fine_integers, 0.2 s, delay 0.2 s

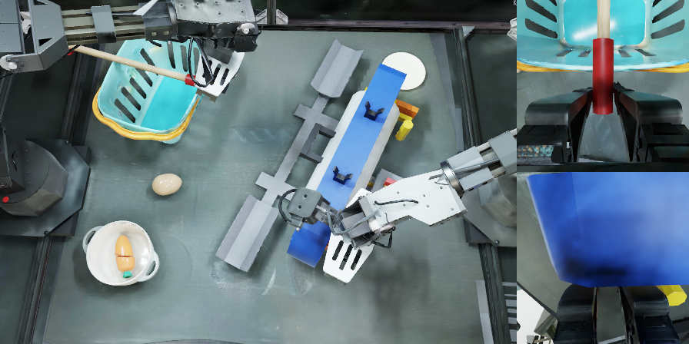R -125 -131 79, -1 3 -100, 89 -46 -2, 12. L 167 113 147, 9 31 -95, 96 -30 -1, 20. Camera -280 9 855, 36 2 -93, 2 -100 -1
-12520,-13055,7888,-26551,-16240,-20,1186,16737,11333,14677,-23460,-17282,-3836,1988

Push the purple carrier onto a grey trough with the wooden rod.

-13306,-14929,7977,-26742,-16358,-22,0,16740,11331,14677,-23460,-17285,-3837,0
